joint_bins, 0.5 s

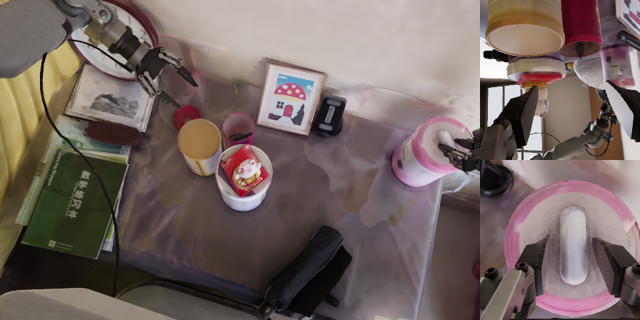R joints -3 22 -50 63 54 -18 -41, 589 -449 203, 48 34 -81, 60 -80 2, 41. L joints -10 -50 70 -46 121 27 -82, 508 155 240, -23 -84 -50, 96 -26 0, 59. Camera 159 -82 1090, 27 9 -96, 30 -95 0

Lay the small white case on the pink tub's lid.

137 108 131 153 129 113 125 133 128 128 128 128 128 128 128 154
